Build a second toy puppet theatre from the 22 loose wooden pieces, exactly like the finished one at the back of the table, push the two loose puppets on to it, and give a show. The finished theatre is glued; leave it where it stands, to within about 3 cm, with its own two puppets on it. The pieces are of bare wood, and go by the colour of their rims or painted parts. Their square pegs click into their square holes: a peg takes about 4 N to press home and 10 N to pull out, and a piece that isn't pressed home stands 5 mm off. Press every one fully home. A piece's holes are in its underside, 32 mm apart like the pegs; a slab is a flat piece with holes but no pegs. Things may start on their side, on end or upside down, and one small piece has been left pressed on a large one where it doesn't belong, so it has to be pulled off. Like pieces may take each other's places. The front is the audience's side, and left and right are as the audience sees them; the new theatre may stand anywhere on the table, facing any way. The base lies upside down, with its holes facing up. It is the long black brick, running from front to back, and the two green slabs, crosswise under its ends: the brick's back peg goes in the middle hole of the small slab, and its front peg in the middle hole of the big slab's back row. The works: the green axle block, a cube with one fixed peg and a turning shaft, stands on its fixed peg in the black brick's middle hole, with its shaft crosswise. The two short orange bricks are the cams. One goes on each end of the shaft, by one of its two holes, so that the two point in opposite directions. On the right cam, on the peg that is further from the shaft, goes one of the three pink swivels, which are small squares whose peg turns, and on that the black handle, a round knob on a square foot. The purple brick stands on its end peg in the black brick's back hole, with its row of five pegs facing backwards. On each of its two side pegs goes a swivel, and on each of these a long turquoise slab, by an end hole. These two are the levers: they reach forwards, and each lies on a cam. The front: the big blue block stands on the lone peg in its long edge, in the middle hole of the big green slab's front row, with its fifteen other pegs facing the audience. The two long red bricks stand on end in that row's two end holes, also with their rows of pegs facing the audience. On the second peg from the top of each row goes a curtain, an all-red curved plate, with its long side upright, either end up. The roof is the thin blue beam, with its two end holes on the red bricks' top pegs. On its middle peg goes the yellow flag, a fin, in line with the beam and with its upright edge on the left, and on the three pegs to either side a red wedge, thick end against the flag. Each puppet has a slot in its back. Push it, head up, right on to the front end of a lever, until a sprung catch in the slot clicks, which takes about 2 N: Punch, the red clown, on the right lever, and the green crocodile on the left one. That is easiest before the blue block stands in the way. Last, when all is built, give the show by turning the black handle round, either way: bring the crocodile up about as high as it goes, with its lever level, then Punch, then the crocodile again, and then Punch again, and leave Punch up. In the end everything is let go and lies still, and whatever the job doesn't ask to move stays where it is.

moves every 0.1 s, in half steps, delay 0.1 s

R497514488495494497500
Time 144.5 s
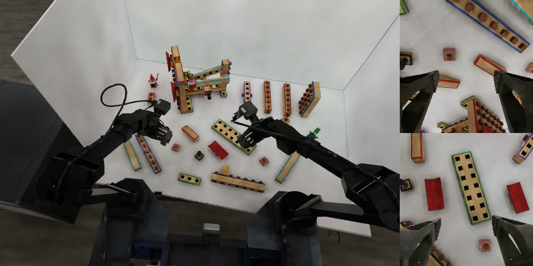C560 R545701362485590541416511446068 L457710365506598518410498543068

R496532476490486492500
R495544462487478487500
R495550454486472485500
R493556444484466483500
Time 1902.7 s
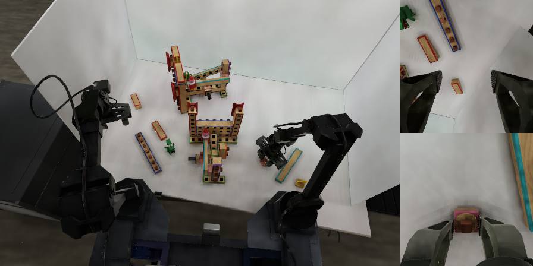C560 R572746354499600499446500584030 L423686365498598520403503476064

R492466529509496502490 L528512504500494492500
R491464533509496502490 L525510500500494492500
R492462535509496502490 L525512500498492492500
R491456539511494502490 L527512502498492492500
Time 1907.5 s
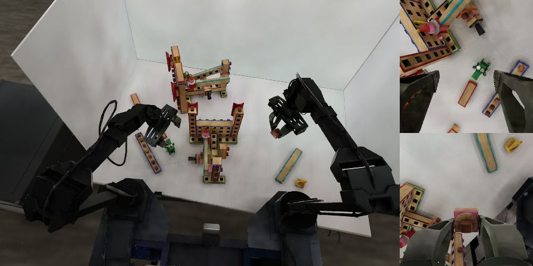C560 R567684355492599485455509589030 L474694358532593518449533420067

R488490511499508506490 L522510479490492494500
R488494511497508505490 L524512478490490494500
R487498507495508505490 L526512478490490494500
R488498509497508505490 L522510480490490494500
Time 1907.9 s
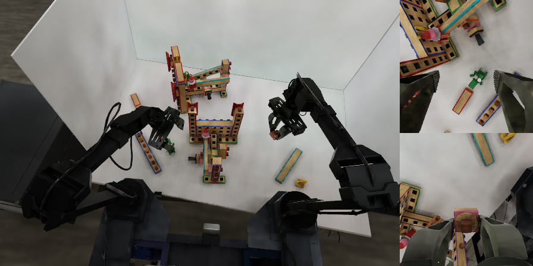C560 R566685354489597481460514591030 L478695356535592517456532416067

R487500507495508505490 L522510479488490494500
R487502507495510505490 L521512475486488495500
R486506503493510504490 L524512472486490495500
R486508503493512504490 L527510473488490494500
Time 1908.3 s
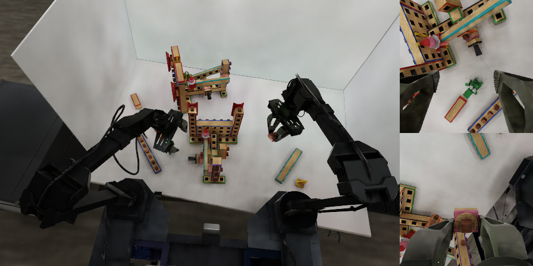C560 R565687353485596475467519592030 L483695353537592514464529411067

R486508501491510504490 L527512473488488494500
R486506503491510506490 L524512472486488495500
R486506503493512506490 L524512470486488495500
R488508503493512504490 L522510470486488495500
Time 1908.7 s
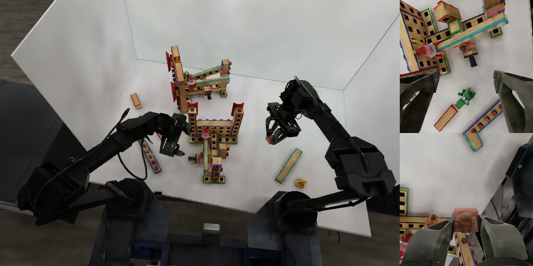C560 R563689351482593469474526593030 L487696349540591512472524407067

R488508503493512504490 L523512468486488495500
R488508501491510504490 L520512471487490497500
R486506503491510504490 L517512469485490497500
R486506503491512504490 L519512467485488497500
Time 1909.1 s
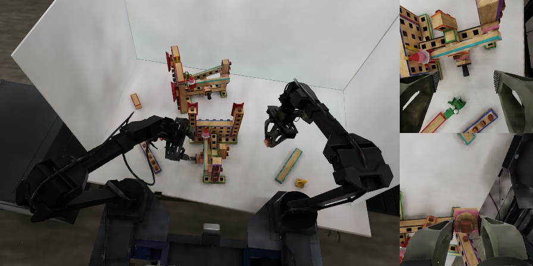C560 R562692350478590463482533592030 L492697344543590509480519404067

R486506503493512504490 L519512465483488498500
R488508503491512504490 L519510467485488497500
R488506503493510504490 L516512470485490497500
R488506503490510502490 L516512470485490497500
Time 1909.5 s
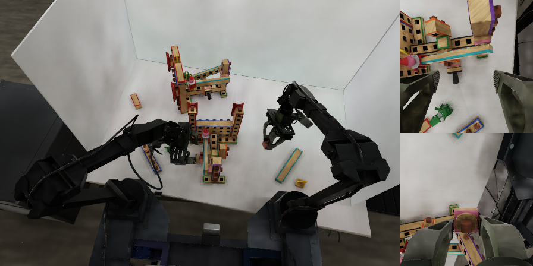C560 R560695348474587458489541591030 L495697340544589506488512402067

R484506504490512502490 L515514468485488497500
R486506503490512502490 L517514465485488499500
R488506501491512504490 L517514465484488500500
R488504501493510504490 L513514468485490499500
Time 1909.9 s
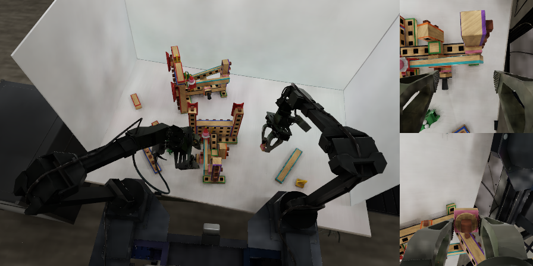C560 R559697347470583453496549587030 L499698335546589503496505400067

R486502503493510504490 L511520477490494500500
R487504505492512502490 L510524483492496500500
R489504505492512502490 L509526488494496501500
R491504504494510501490 L508526490494496501500
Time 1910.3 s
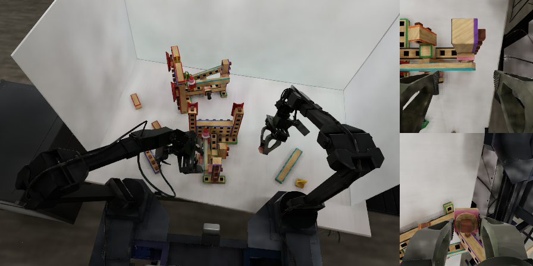C560 R558699345466579449502555583030 L502700333547588500499501400067

R489502505494508501490 L507524488
R489502505495508503490 L505524486494498501500
R491500506 L502520489
R492500508497506503490 L500514492
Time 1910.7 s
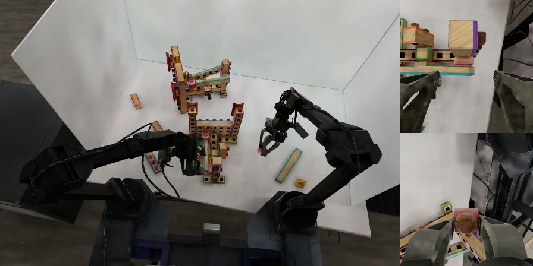C560 R557700344463576446506560580030 L504703332548588500501500400067

R489502505494508501490 L495512489
R489502505492510500490 L495510489
R489502505494510501490 L494510491
R489502505494508501490 L494508493
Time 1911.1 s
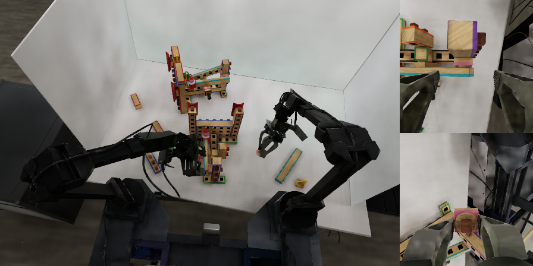C560 R556701343461573444511565575030 L504704332548588500501500400067

R489500505494508501490 L496508493
R489498507497506503490 L496508493
R491500506497506503490 L494508491
R491500504494508501490 L496506493
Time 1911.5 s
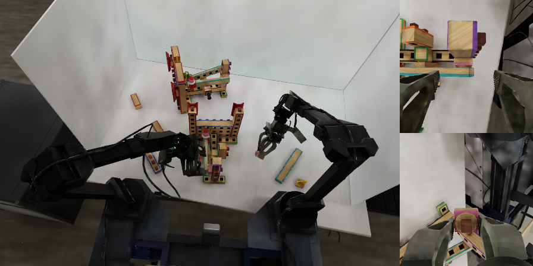C560 R555702342458570442515569571030 L504704332548588500501500400067

R491502506492510502490 L496506493
R489502505492510502490 L496506493
R489500505492510502490 L496506493
R489500505494508501490 L494508491
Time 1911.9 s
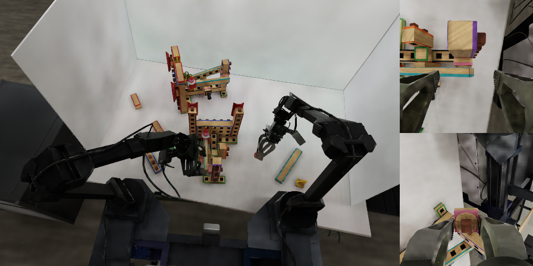C560 R554703341455566439519573565030 L504704332548588500501500400067

R493498506496506501490 L496508493
R494498510 L496508491
R494496510 L496508493
R494496512 L495506495
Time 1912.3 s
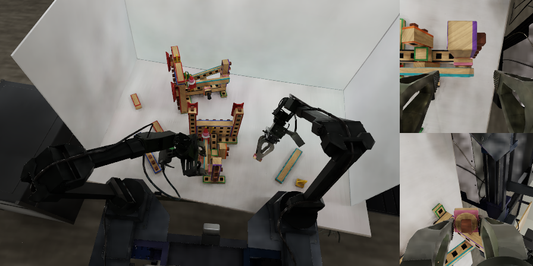C560 R553704341453563438521576561030 L504704332548588500501500400067

R496496509 L496506493
R494496512 L494508493
R496496511 L494506493
R496494511 L494508493
R496496511 L496506493
R496496509 L495508495
R494494512 L496506493
R496494511 L494508493
R494496512 L495506495
R496494511 L494508493
R496496511 L494508493
R494496512 L494508493
R496494511 L494508493
R496496511 L494506493
R494496512 L494508493
R496496511 L494506493
R496496511 L494508493
R496496509 L494508493
R496496509 L495506495
R494496512 L495506495
R496496511 L497506495
R498496509 L496508493
R498496509 L496506493
R491500504492510500490 L496506493
R483508498477520499490 L494508493
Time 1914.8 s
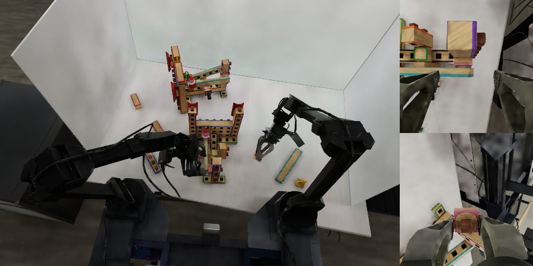C560 R553704341452562438522577560030 L504704332548588500501500400067

R480510492469526497490 L494506493
R479510489465526498490 L496506493
R478510487463526498490 L494508493
R479510489462526496490 L497506495
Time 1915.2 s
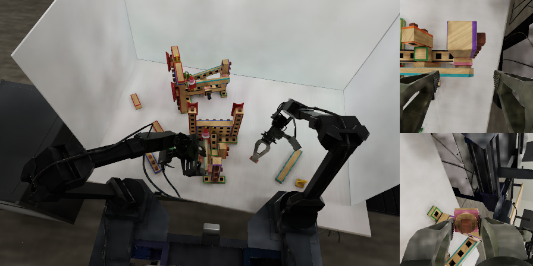C560 R550706339444552435532586541030 L504704332548588500501500400067

R479508490464526496490 L494508493
R479506489462526496490 L496508493
R479506490462526496490 L497506495
R482506492462524496490 L495506495
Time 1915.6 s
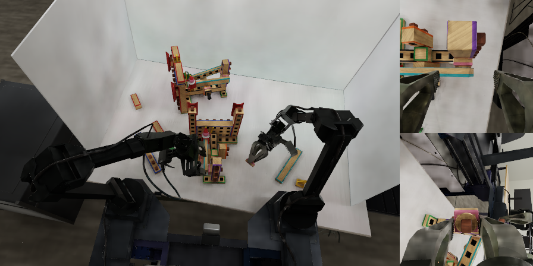C560 R546709337435538434539591514030 L504704332548588500501500400067

R480504492460524497490 L495506495
R480504492460524495490 L497506495
R482504494460522495490 L494506493
R483502496460522495490 L495506495
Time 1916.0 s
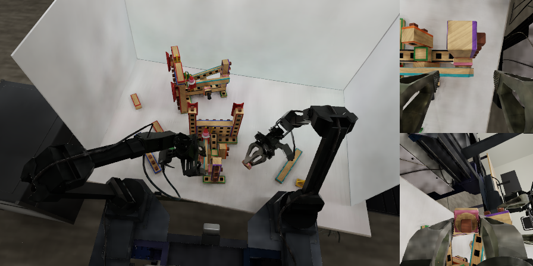C560 R543710336427525437542589486030 L504704332548588500501500400067

R485502495460522497490 L494506493
R485504495460520495490 L494506493
R485504497458520495490 L494506493
R485502497458520495490 L497506495
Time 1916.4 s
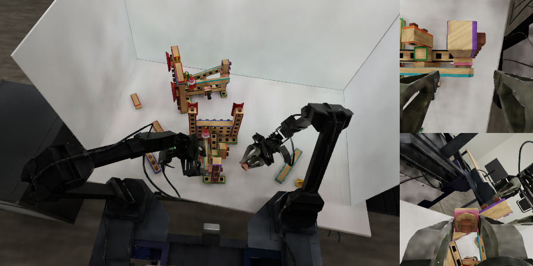C560 R541712335419513442542581459030 L504704332548588500501500400067

R485500497458520497490 L496506493
R485502499458520497490 L494508493
R486504501458520497490 L494508493
R488504503458520495490 L496506493
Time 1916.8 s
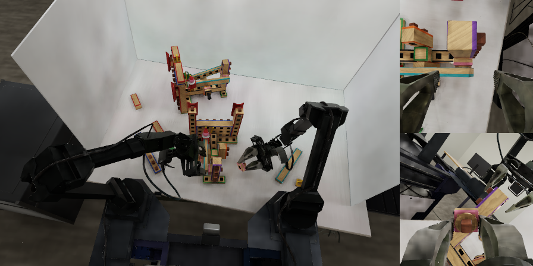C560 R539713334413501451538566435030 L504704332548588500501500400067

R488504501458518497490 L494508493
R488504503456518498490 L494508493
R490504500456516498490 L497504495
R490504502456516498490 L495504495
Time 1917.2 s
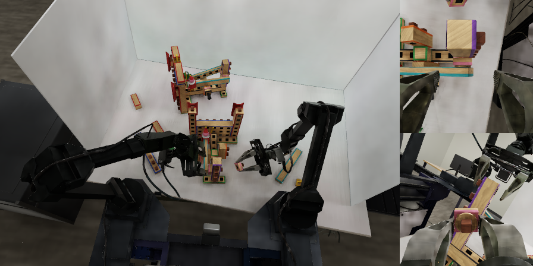C560 R537714335408492461531545416030 L504704331548588500501499400067

R492504502456516498490 L497504495
R492504502456516498490 L497504497
R491506504457516500490 L497504497
R490506502457516500490 L497504497
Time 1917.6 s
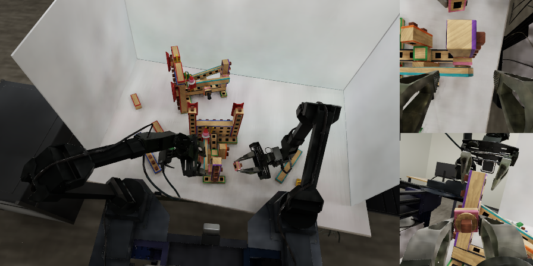C560 R535716335405485474523519405030 L504704331548588500501499400067

R492502502473510500490 L497504497
R492498500488506501490 L497506495
R489496496 L497504497
R486496495 L497502495
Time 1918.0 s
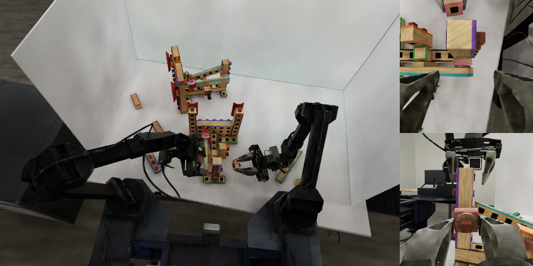C560 R534717337403483483517505402030 L504704331548588500501499400067

R486496491496498501490 L497506495
R484496491 L497504495
R486496491 L497504495
R486496491 L497504497
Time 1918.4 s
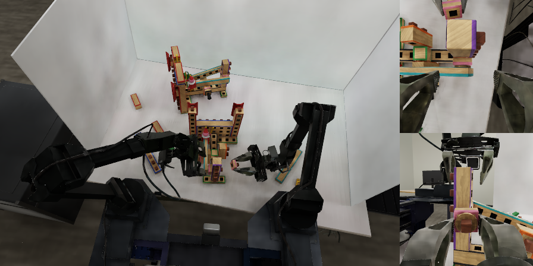C560 R532717337403482484516504401030 L504704331547588500501499400067

R486496491 L499504494
R485496489497498503490 L497506495
R486496491 L497504495
R486496491 L497504495
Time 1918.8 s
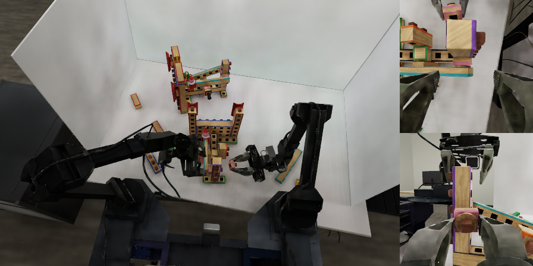C560 R530717337403482484516503401030 L504704331547588500501499400067

R486494491498496500490 L497504497
R488496491 L497504497
R492496492 L497506495
R494494493 L497504495
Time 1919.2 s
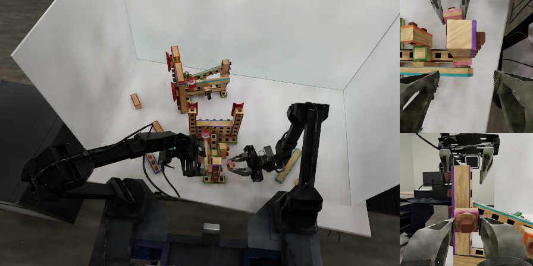C560 R529717337403482484516501401030 L504704331547588500501499400067

R497496495 L497506495
R496494493 L497506495
R496494493 L495506495
R496494493 L497504495
R496496493 L497504495
R496496493 L497504497
R496494493 L497504495
R496494493 L497504497
R496494493 L495504497
R496494493 L497504495
R496494493 L497506495
R496494493 L497504497
R496494493 L495504495
R496496493 L497504495
R496494493 L495506495
R496494493 L497506495
R496494493 L497502497
R496494493 L497506495
R496494493 L497504497
R496496493 L497504497
R496494493 L497504497
R496494493 L497504497
R496494493 L497504497
R498494492 L505512495500502500500
R498494490 L514520499501504498500
R496494491 L515520494503504497500
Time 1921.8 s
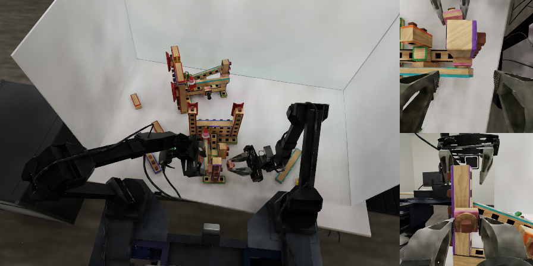C560 R529717337403482484516501401030 L505705331548588500501499400067

R496496493 L512524497
R496494493 L509528496
R496494493 L507524496
R496494493 L505522495
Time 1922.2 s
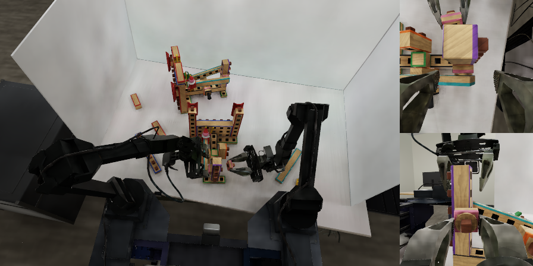C560 R529717337403482484516501401030 L507709332549587501500501400067

R496494493 L507522494
R496494493 L507522494
R496496493 L503520495
R496494493 L501518498
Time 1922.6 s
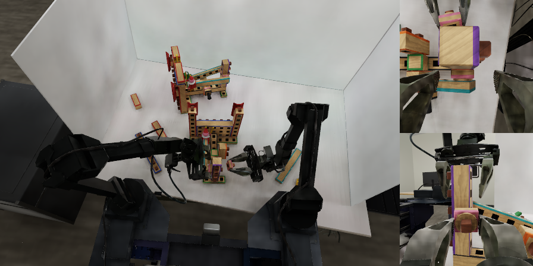C560 R529717337403482484516501401030 L509712331549587501500501400067

R496494493 L503518493
R496496493 L503518495
R496494493 L503518493
R496494493 L501516496
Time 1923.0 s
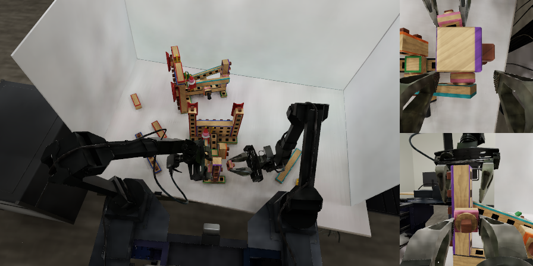C560 R529717337403482484516501401030 L510714332549587501500501400067

R496496493 L499514494
R498494492 L499512496
R498494492 L501512496
R496494493 L501512494
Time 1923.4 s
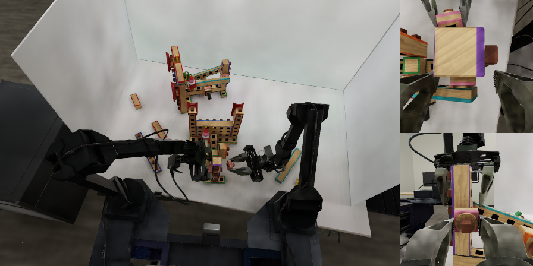C560 R529717337403482484516501401030 L511716332549587501500501400067

R496494493 L503512495
R497494495 L503512495
R496494493 L503512495
R498494492 L503510497
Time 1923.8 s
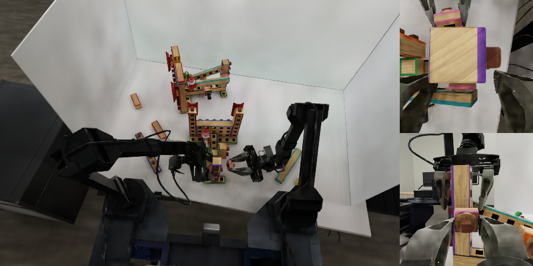C560 R529717337403482484516501401030 L512717332549587501500501400067

R496494493 L501512496
R496496493 L504508499
R496494493 L504508499
R496494493 L503504497
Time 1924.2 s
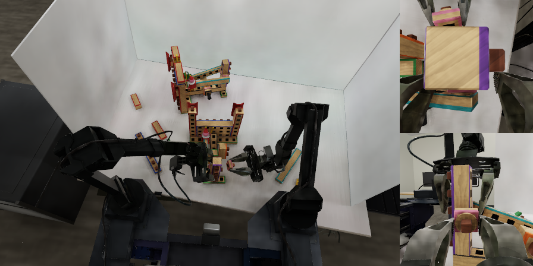C560 R529717337403482484516501401030 L512719332549587501500501400067

R496494493
R496494491
R497496495
R496494493
R496494493
R496494493
R497494495
R496494493
R496494493
R496494493
R496494493
R498496492
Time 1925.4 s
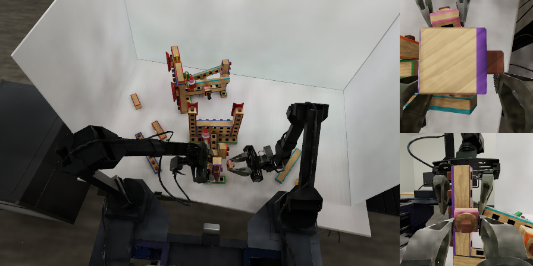C560 R528717336403482483517501401030 L512719331549587500500501400067

R499496494
R499494494
R499496496
R499496494
R499494494
R497496495
R499496496
R499496496
R497496497
R500496498
R499496496
R499496496
R499496496 L504502501
R499496494 L506500501502500500500
R497496497 L511498504
R497496497 L511498504501498498500
R499496496 L511498504
R500496498 L507500504
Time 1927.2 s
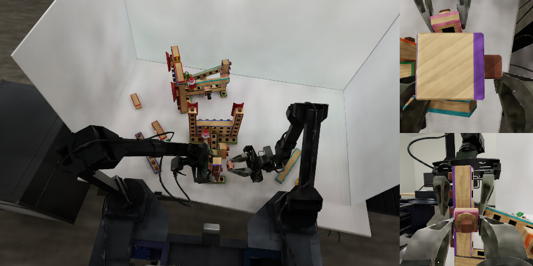C560 R528717336403482483517501401030 L513719331549587501499501400067

R498496499 L504500501
hold
R500496498
R500498498 L505498503
L505500503
R500496498 L503500503
R500496498 L503498503
R500496498 L502498501
hold
L504498501
R498496499 L503498503
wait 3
L503498503
hold
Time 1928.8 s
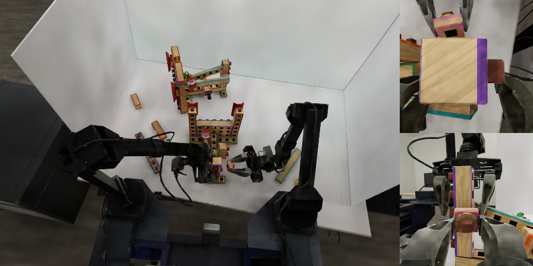C560 R528717336403482483517501402030 L514719331549587501500501400067

hold
hold
hold
L500500502500500500460
L502500500500500500460
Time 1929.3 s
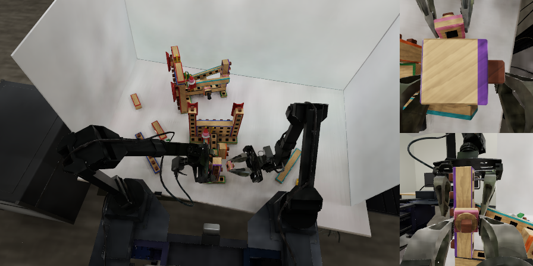C560 R528717336403482483518501402030 L514719331550587501500501400061

L500502500500500500460
L502498501500500500460
L500500500500500500460
L498502500500500500460
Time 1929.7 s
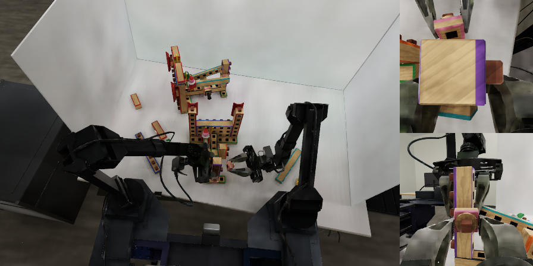C560 R528717336403482483518501402030 L514719331550587501500501400043

hold
hold
hold
hold
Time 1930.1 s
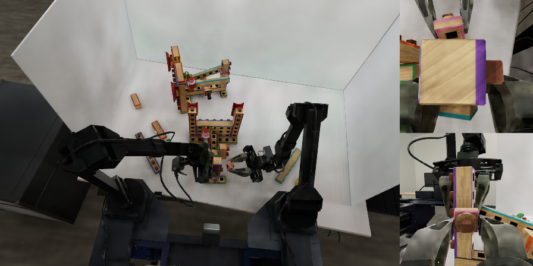C560 R528717336403482483518501402030 L514719331550587501500501400043

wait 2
R499506496500502498490
R496508493
R494510491500502498490
R493514489497504497490
R492516485495504495490
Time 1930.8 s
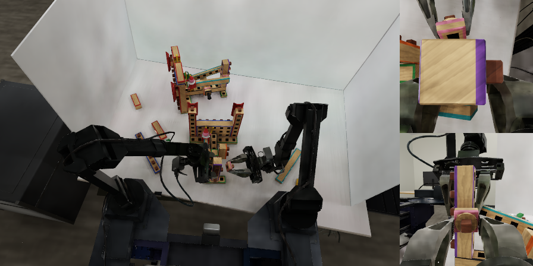C560 R528717335403482484516502401030 L514719331550587501500501400043

R496514491495502497490
R494510493
R493508496
R491506498
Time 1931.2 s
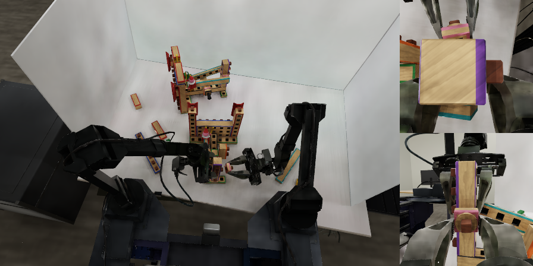C560 R527718334403484485515501401030 L514719331550587501500501400043

R491506498
R491504498
R493504497
R492506500
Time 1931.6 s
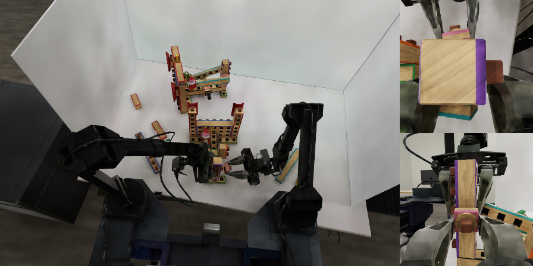C560 R525718334402484485515501401030 L514719331550587501500501400043

R493506497
R491506498
R494506499
R494504499
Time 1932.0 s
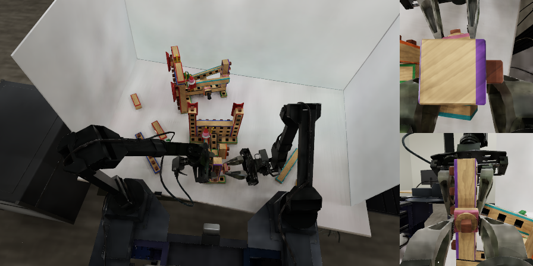C560 R524719334402484485515501401030 L514719331550587501500501400043

R492506500
R492506500
R500500500
hold
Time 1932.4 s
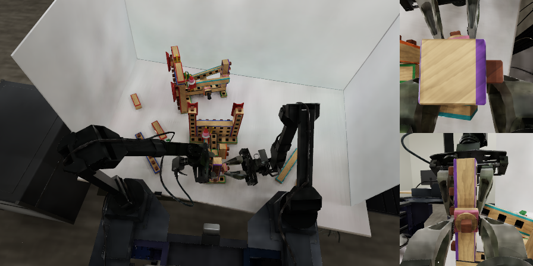C560 R523719334403484485515501401030 L514719331550587501500501400043

R501500498
R504500499
R506500499
R504500501
hold
R500502498 L504498499
R495504497498500499490 L513492501501500498490
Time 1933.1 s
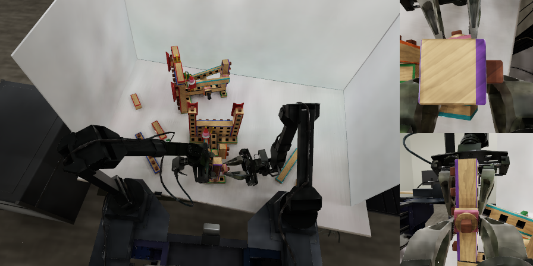C560 R523718333403483484516500401030 L514719331550587501500501400043

R496500493 L510492500
R497496488498498500490 L510492498
R498494484498496500490 L510492500
R497492480500494502490 L510492500
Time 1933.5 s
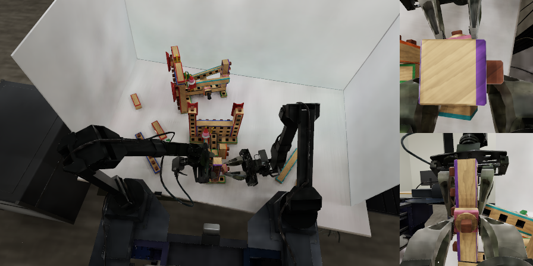C560 R523718333402483486515499401030 L514719331550587501500501400043

R498490482500494502490 L510492500
R497490480498494500490 L510492500
R499490478499492502490 L511492502
R500488473499492502490 L510492500
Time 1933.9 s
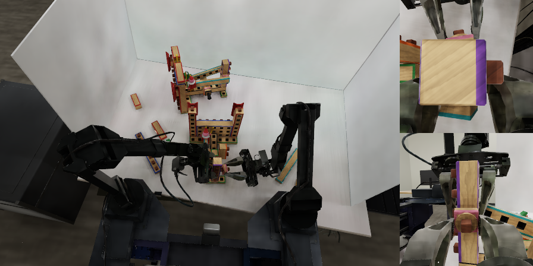C560 R523718333402484486514500401030 L514719331550587501500502400043

R499488478498494500490 L508494500
R499490478498496499490 L508494500
R498490482497500495490 L513490501
R501492485496504493490 L511492502
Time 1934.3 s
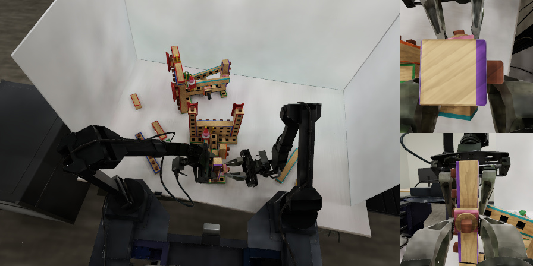C560 R523718332402486488513501401030 L514719331550587501500501400043

R499492486498506492490 L510492500
R499492486498506492490 L509492502
R497494486498506490490 L510492500
R497494488498506490490 L510492500
